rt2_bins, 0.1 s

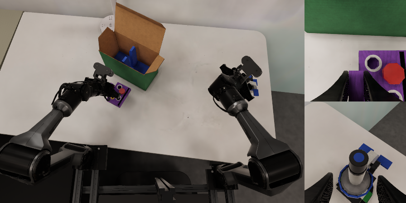R 350 -314 208, 48 -59 -64, -78 -63 0, 51. L 306 228 110, 50 -20 -84, -37 -93 0, 16. Camera -23 2 878, 34 4 -94, 12 -99 0

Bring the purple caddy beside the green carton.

0 128 128 128 128 128 128 122 126 119 128 128 128 122 255
